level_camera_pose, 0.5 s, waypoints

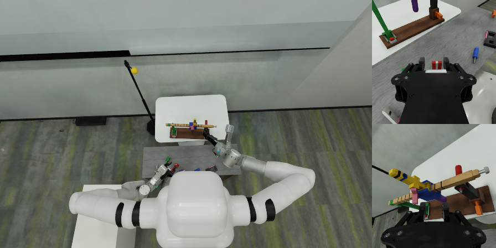R 113 1125 388, -43 54 72, 77 64 -2, 25. L -113 1244 208, 57 51 65, 75 1 -66, 35. Camera 1368, -2 93 38, 100 2 0
R528781347457554572577564498025 L472811302557551565575501434035

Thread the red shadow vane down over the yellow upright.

R528781347457554572577564498026 L472814300557551565575501434035
